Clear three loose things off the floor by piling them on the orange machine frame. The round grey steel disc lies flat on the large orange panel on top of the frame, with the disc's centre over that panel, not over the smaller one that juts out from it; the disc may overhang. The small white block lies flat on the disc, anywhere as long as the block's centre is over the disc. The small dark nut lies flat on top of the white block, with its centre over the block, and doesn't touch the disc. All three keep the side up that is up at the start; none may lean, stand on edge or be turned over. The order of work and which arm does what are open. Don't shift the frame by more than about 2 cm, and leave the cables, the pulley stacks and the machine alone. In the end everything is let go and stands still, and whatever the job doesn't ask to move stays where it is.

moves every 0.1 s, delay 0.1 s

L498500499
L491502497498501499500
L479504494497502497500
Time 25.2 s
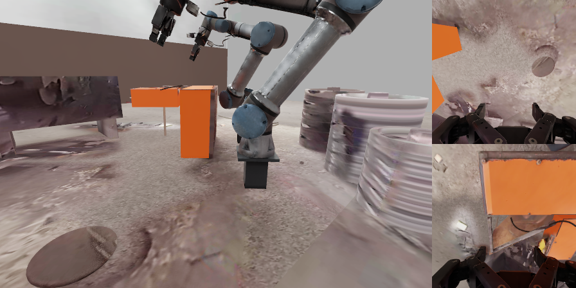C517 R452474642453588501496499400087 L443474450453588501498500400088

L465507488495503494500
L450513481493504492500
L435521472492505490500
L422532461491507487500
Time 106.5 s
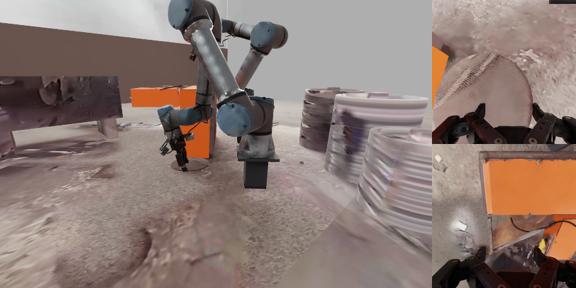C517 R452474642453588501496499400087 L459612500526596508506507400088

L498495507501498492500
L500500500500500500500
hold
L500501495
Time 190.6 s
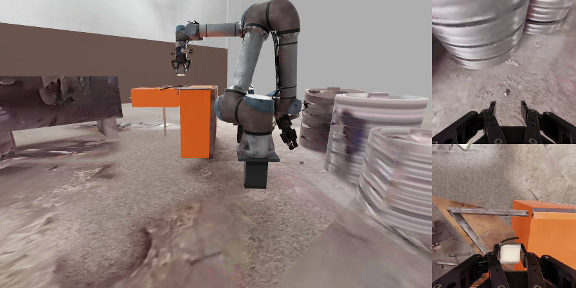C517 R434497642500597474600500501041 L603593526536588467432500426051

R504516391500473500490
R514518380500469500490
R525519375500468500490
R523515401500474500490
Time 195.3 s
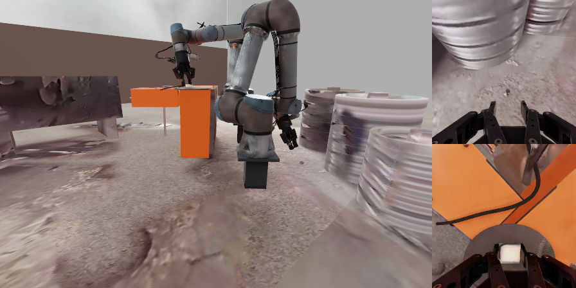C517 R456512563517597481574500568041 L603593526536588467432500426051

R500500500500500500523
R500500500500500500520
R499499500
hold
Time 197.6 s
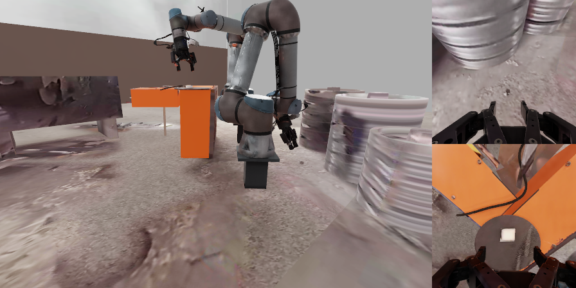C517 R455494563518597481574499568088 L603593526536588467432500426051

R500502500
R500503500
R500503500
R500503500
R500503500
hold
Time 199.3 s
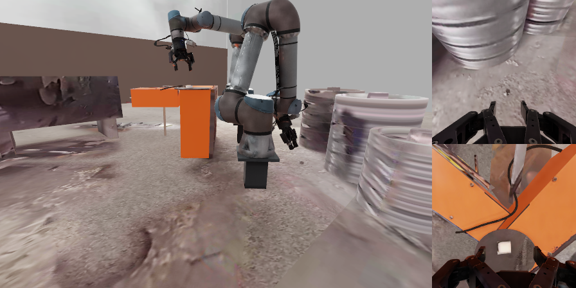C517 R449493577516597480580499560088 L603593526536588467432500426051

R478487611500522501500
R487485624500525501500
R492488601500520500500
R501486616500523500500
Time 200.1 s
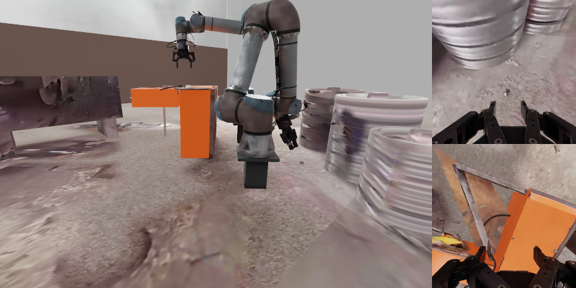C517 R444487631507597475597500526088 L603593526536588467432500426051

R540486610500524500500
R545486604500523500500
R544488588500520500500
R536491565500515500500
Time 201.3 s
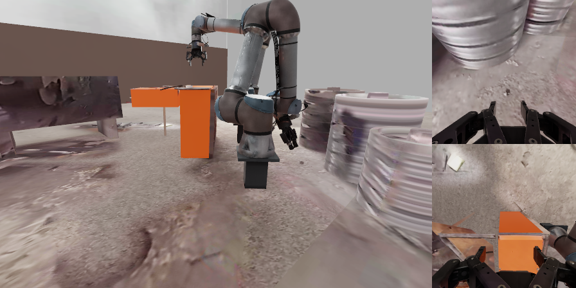C517 R460482670499597474600500496088 L603593526536588467432500426051

hold
L503504499
L510515495500498500500
L517529490500497500500
L524542484500495500500
L526550478500494500500
L524550475500494500500
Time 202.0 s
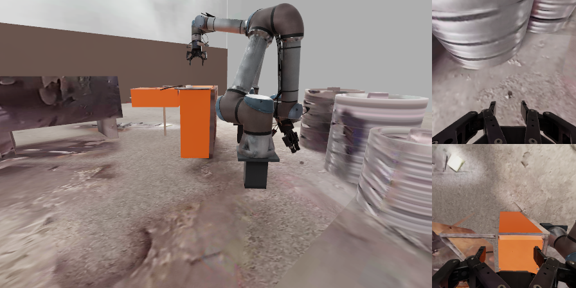C517 R460482670499597474600500496088 L607599524536588468434500425051

L518542477500495500500
L512529483500497500500
L506517489
L503509494
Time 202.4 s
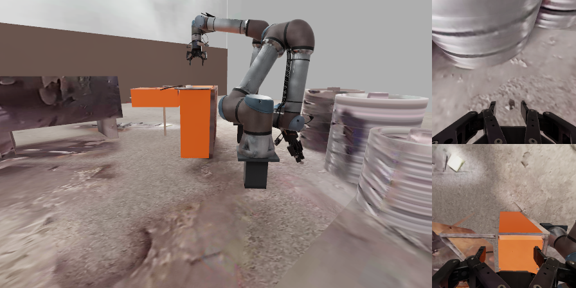C517 R460482670499597474600500496088 L612609519538588470437500422051

L501504497
L500502498
hold
hold
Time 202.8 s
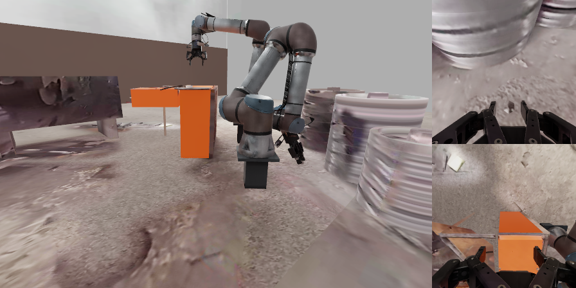C517 R460482670499597474600500496088 L613610518538588470437500422051

hold
L500501500499499500460
L500501500499500500460
L500500500500500500460
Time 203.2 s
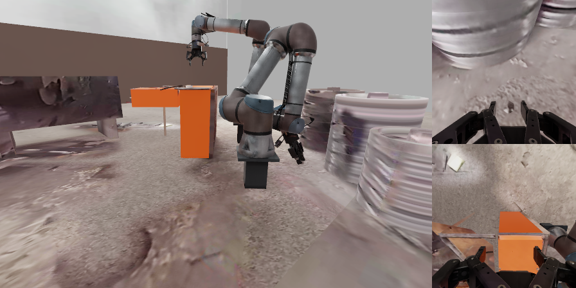C517 R460482670499597474600500496088 L613611518538588470438500422051

hold
L500500500500500500460
L500500500500500500473
L500500500500500500480
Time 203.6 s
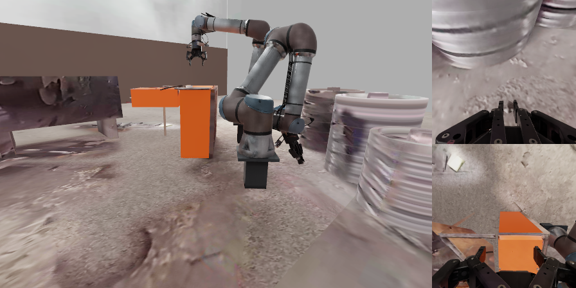C517 R460482670499597474600500496088 L613611518538587470438500422021

L500500500500500500480
L500500500500500500480
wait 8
L493481506
L486462512
L479444517
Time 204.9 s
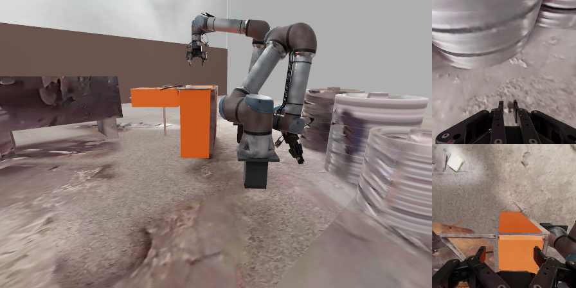C517 R460482670499597474600500496088 L612610518538588470438500422021

L475432521
L479444516
L485460511
L491476506
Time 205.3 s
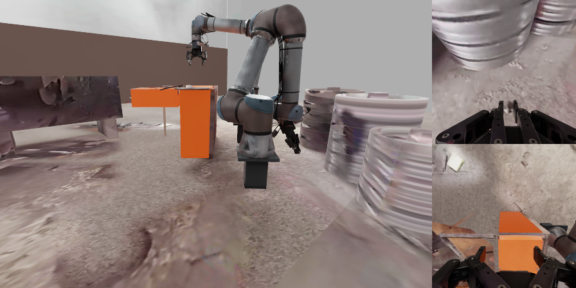C517 R460482670499597474600500496088 L607596522538588470438500422021

L495488503
L498494501
L499497501
hold
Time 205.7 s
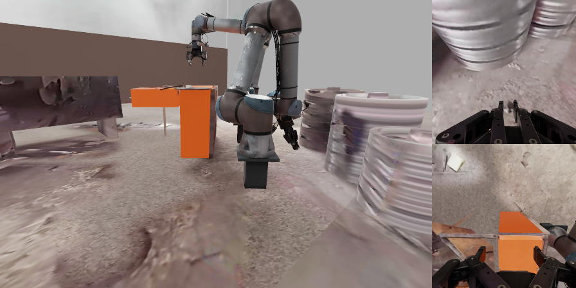C517 R460482670499597474600500496088 L605592523538588470438500422021

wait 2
L500495504500499500490
L499485514501495499490
L496469530502491497490
L490449548504485496490
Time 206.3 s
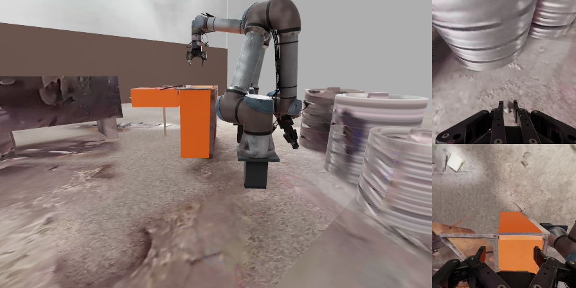C517 R460482670499597474600500496088 L605591524538588470439500421021

L480428564506479494490
L466406576508474493490
L469421561507478494490
L456407563508475494490
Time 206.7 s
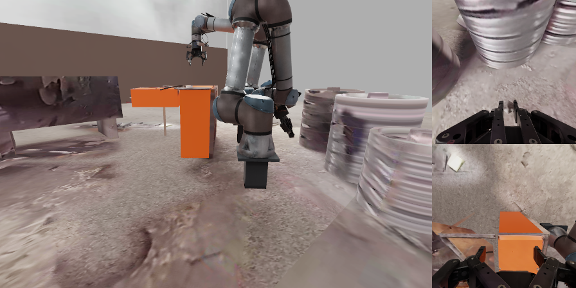C517 R460482670499597474600500496088 L601576538546587480451506413021

L441394559509472494490
L449413546507477495490
L434398542508474494490
L422388532509472494490
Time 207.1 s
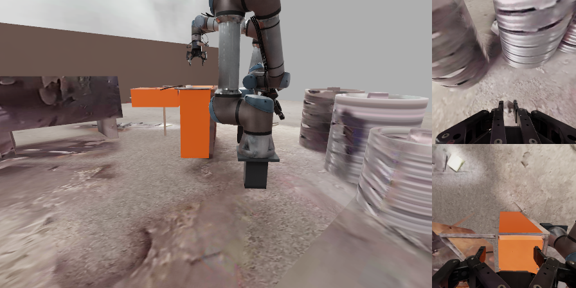C517 R460482670499597474600500496088 L590553552552585496471514405021

L435409522508478496490
L426399512509475495490
L422398499509475496490
L437419496507480497490
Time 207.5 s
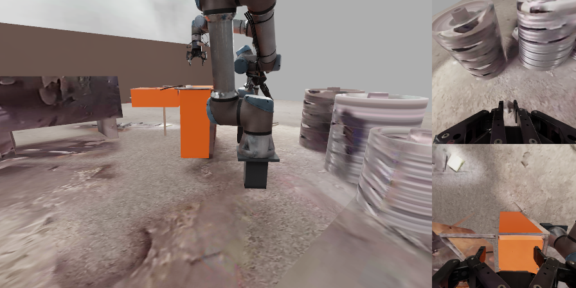C517 R460482670499597474600500496088 L573529559555582513492521403021

L435418487508479497490
L439425480507480497490
L444432477507482498490
L455445478506485498490
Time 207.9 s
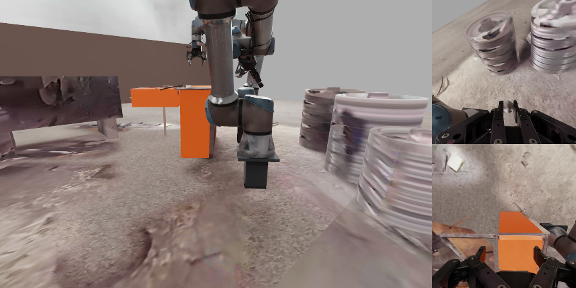C517 R460482670499597474600500496088 L557509556554580528509527404021

L470463484504490499490
L482478490502494499490
L491488495501497500490
L496494498
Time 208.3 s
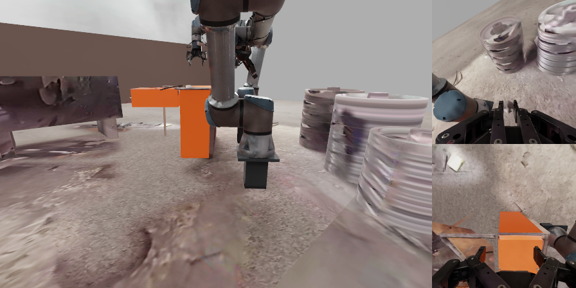C517 R460482670499597474600500496088 L549499552551578536519531407021

L498497499
L499498500
hold
hold
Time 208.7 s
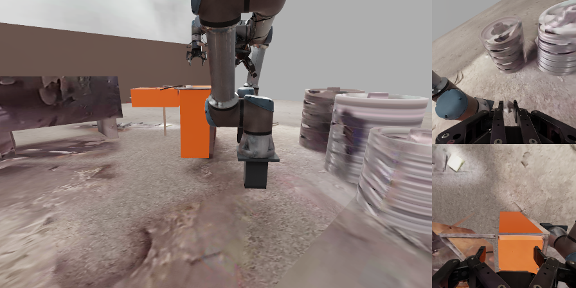C517 R460482670499597474600500496088 L548498551551578537520531407021

L495498503500498500490
L481495511498494500490
L459491522495487500490
L431488532492480500490
L401485539488472500490
L373484540486466499490
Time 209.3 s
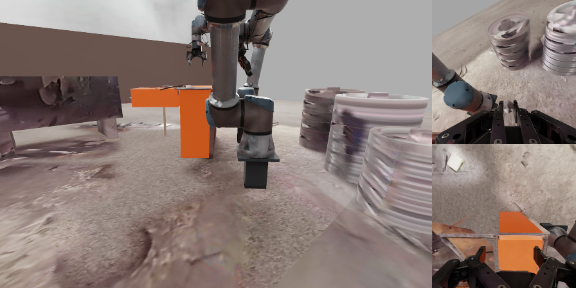C517 R460482670499597474600500496088 L539496556547579539528528408021

L393488530488472499490
L375490523487469498490
L360494513487467497490
L386496507490474497490
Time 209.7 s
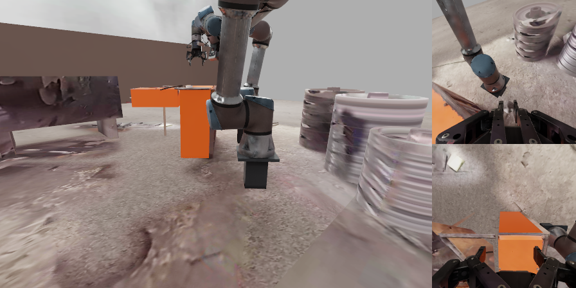C517 R460482670499597474600500496088 L512493564538583541551518416021

L372499497489471496490
L367502485489471495490
L394502485491477495490
L393504477492477495490
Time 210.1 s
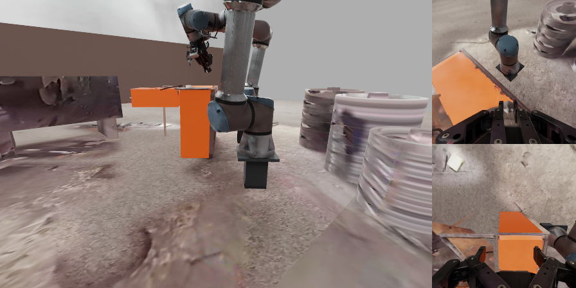C517 R460482670499597474600500496088 L481492564530586541570509429021

L405505474493480495490
L422505476494483496490
L445504482496488497490
L466503488498493498490
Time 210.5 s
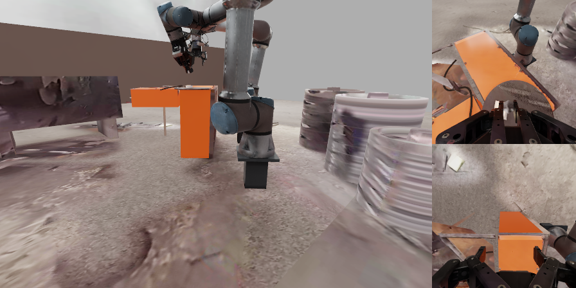C517 R460482670499597474600500496088 L458493559527587541582502442021

L482502493499496499490
L491501497
L496500499
L498500500
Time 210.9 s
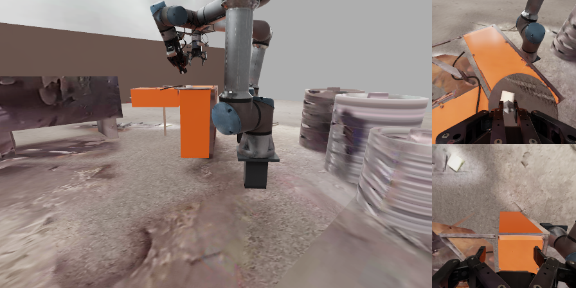C517 R460482670499597474600500496088 L452494557526588541584500446021

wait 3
L504516508
L512544520
L518558525
L517552522
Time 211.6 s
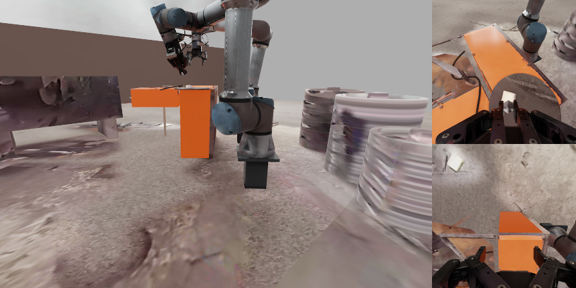C517 R460482670499597474600500496088 L452497558526587541585500447021

L513538515
L508522508
L505512504
L502505501
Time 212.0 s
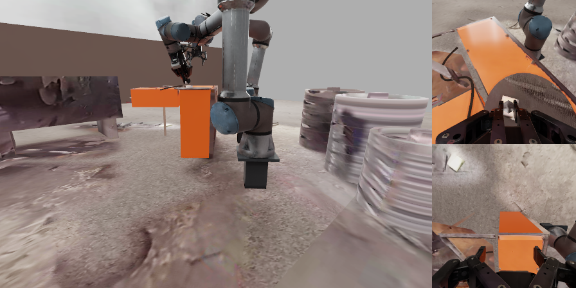C517 R460482670499597474600500496088 L456508563526587541585500447021

hold
hold
L499498498
L499497498
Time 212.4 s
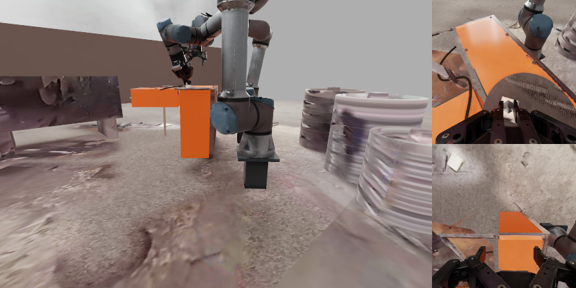C517 R460482670499597474600500496088 L456509563526587541584500447021

L499497498
L499497498
L499497499
L499497499
L499497499
L499497499
L499497499
L499497499
L499497500
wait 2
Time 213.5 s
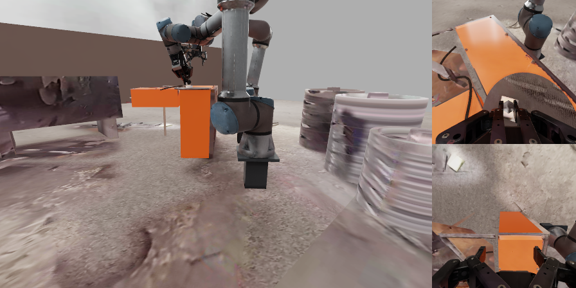C517 R460482670499597474600500496088 L456508563526588541584500446021

hold
L500501500500500500521
L500501500500500500521
L500501500500500500521
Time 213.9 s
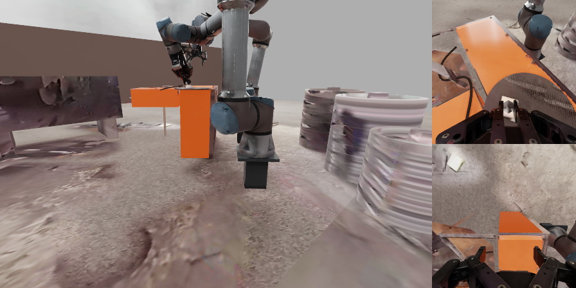C517 R460482670499597474600500496088 L456508563526587541584500446021

L500501500500500500521
L500501500500500500521
L500501500500500500505
hold
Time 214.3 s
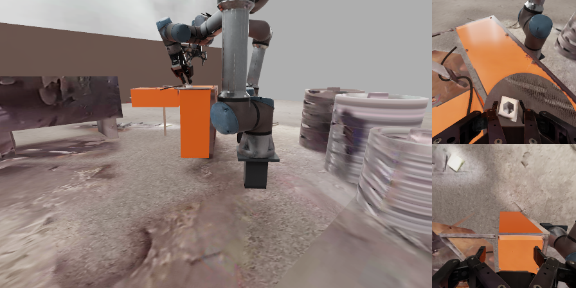C517 R460482670499597474600500496088 L456508563526587541584500446041

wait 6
L499494498
L498488496
L495473492500500500514
L492459489500500500514
L489442484500500500531
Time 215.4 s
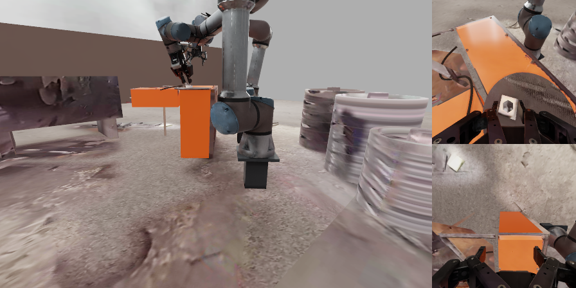C517 R460482670499597474600500496088 L456506562526588541584500446041

L487430480500500500531
L486424477500500500540
L486421476501500500533
L489439482501500500525
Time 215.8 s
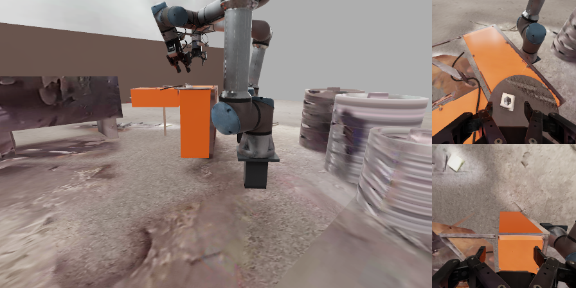C517 R460482670499597474600500496088 L453492558526588540584499447068

L493457487501500500515
L497475493501500500508
L499486496
L500492498
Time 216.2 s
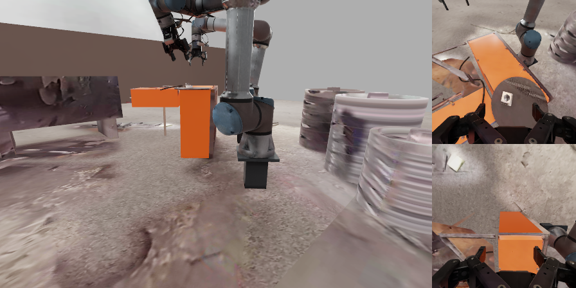C517 R460482670499597474600500496088 L450480554526588541585500447088

L500495499
L500496500
L500497500
L500498500
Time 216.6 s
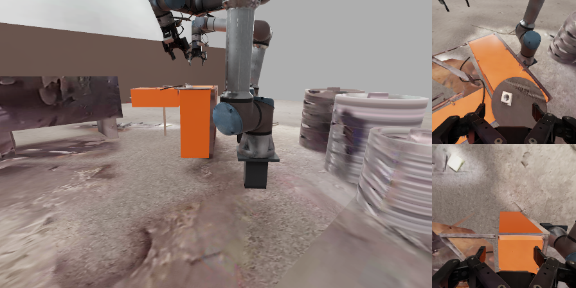C517 R460482670499597474600500496088 L450479554526587541585500447088

L500498500
hold
hold
hold
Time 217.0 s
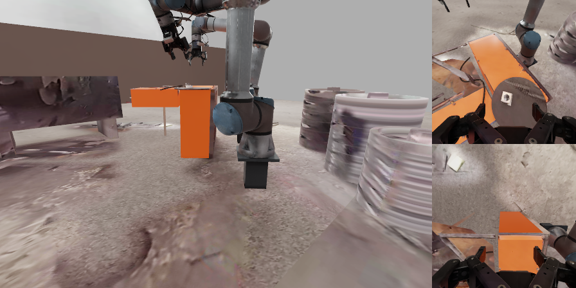C517 R460482670499597474600500496088 L450479554526587541585500447088

hold
hold
hold
hold
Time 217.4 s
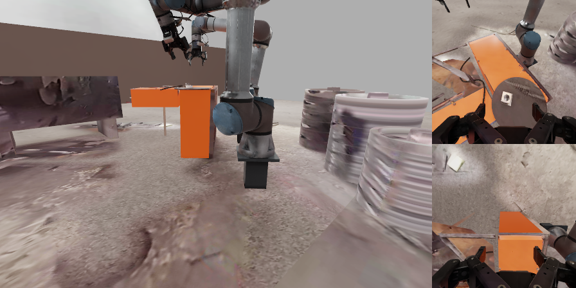C517 R460482670499597474600500496088 L450479554526587541585500447088

hold
hold
hold
hold
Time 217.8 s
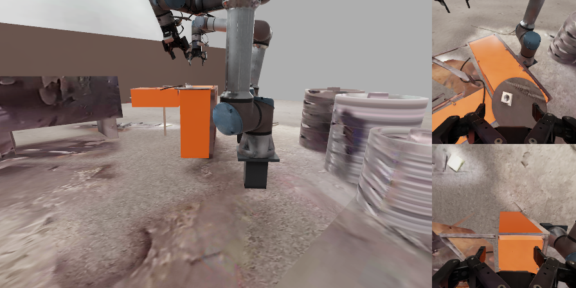C517 R460482670499597474600500496088 L450479554526587541585500447088

done
